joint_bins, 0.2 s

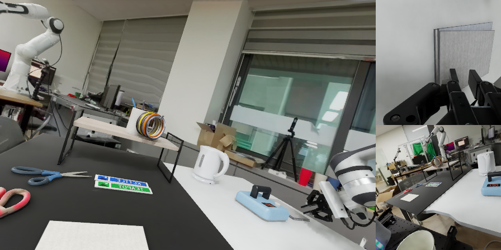R joints -94 66 47 -100 18 173 0, 505 -558 54, 72 -5 -69, 69 -7 72, 22. Camera 50 397 264, 88 -47 0, -44 -84 30

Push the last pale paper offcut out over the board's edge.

127 129 129 128 126 127 129 72
